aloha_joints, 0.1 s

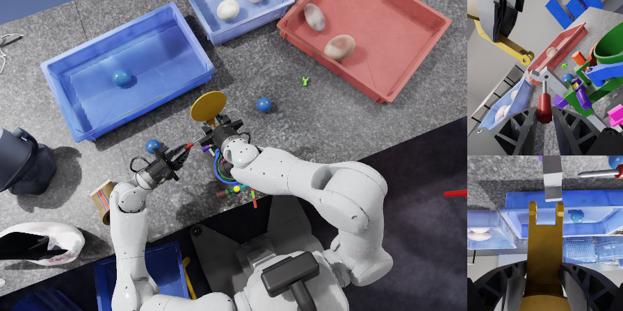R joints 60 -97 -63 -111 8 22 16, 555 -3 323, 86 13 -50, -10 99 8, 34. L joints 50 -39 -47 -79 -21 -32 -45, 523 111 218, 34 -92 -18, -70 -12 -71, 13. Camera 191 77 1257, 22 -10 -97, -41 -91 0
[0.878, -0.685, -0.821, -1.380, -0.370, -0.565, -0.794, 0.17, 1.051, -1.687, -1.099, -1.930, 0.133, 0.384, 0.280, 0.43]

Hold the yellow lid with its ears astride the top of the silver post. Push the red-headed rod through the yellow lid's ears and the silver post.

[0.878, -0.685, -0.821, -1.380, -0.370, -0.565, -0.794, 0.00, 1.059, -1.704, -1.098, -1.920, 0.120, 0.369, 0.283, 0.00]
